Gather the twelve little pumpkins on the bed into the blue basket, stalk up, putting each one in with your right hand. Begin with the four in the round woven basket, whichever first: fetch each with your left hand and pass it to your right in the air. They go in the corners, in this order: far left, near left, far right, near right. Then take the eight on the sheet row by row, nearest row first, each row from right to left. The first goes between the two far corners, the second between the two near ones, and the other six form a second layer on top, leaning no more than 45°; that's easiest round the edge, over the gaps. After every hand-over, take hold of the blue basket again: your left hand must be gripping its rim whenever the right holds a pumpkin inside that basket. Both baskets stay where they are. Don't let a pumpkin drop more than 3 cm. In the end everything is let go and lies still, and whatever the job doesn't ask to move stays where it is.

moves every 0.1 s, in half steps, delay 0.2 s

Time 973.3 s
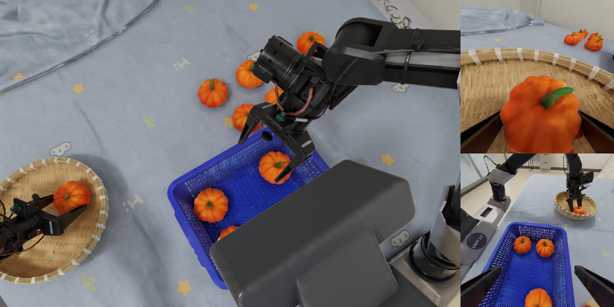C568 R514628301457583464435500576090 L406676295537569562592483464077

L498440503
L498472503
L500492500
hold
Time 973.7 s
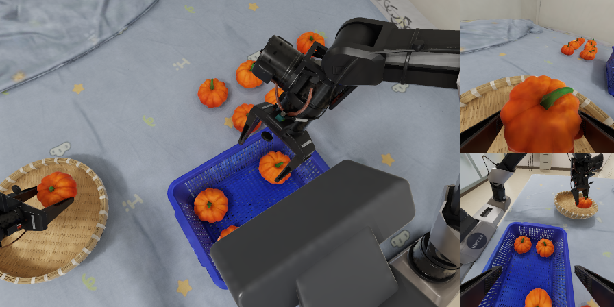C568 R514628301457583464435500576090 L405662296536569563592486464077

hold
hold
L523494500499502502490
L545490499
L567484499499506502490
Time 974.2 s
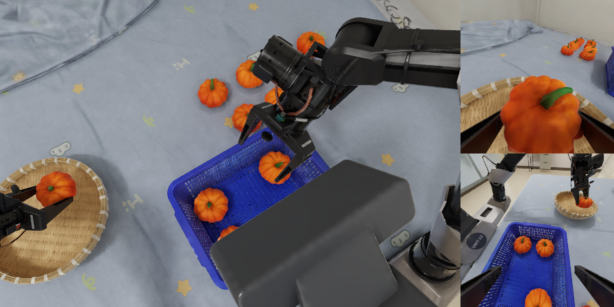C568 R514628301457583464435500576090 L405662296536569563592486464077

L577478500501510503490
L577476500501510503490
L577478500501510503490
L577478500501510503490
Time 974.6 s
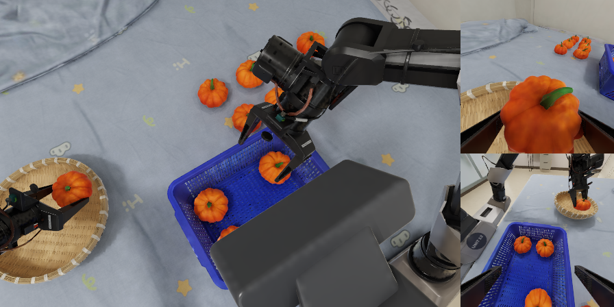C568 R514628301457583464435500576090 L416661296537570561591488460077

L578478499501510503490
L578478499501510503490
L578478499501510503490
L577478500501512503490
